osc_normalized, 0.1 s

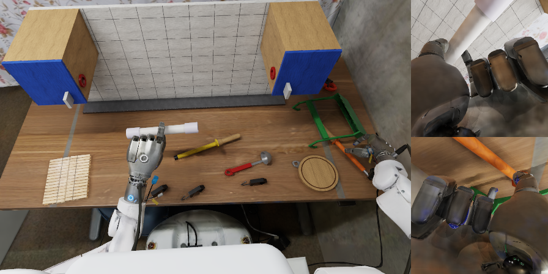R 466 -587 53, 34 20 -92, -51 86 -1, 36, tips -47 -142 241, -43 -186 241, -19 -147 138, 2 -150 134, 22 -156 126. L 462 99 222, 91 -2 -41, 41 7 91, 23, tips -70 152 225, -71 186 226, -35 155 128, -17 158 123, 1 165 116. Camera 19 -17 903, 52 -2 -85, -5 -100 0

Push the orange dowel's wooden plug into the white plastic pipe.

[0.028, 0.017, -0.051, 0.008, -0.004, -0.013, 0.18, 0.000, 0.000, 0.000, 0.000, 0.000, 0.000, 0.000, 0.000, 0.000, 0.000, 0.000, 0.000, 0.000, 0.000, 0.000, 0.000, 0.000, 0.000, 0.000, 0.000, 0.000, 1.00, 0.000, 0.000, 0.000, 0.000, 0.000, 0.000, 0.000, 0.000, 0.000, 0.000, 0.000, 0.000, 0.000, 0.000, 0.000]
